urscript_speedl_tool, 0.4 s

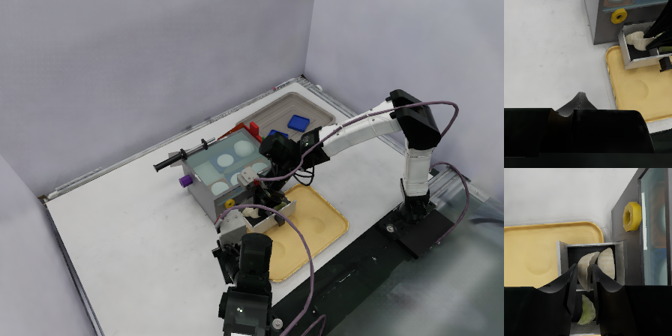R 17 808 538, -62 67 -41, -55 0 84, 21. L -56 738 360, -38 49 78, 90 0 43, 0. Camera 903, 0 76 65, 100 0 0

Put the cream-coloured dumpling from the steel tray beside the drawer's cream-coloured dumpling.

speedl(in_tool([-0.027, 0.000, 0.022, 0.00, 0.00, 0.00]), a=5) # right
rq_move(212) # right
speedl(in_tool([0.000, 0.000, 0.000, 0.00, 0.00, 0.00]), a=5) # left
rq_move(255) # left
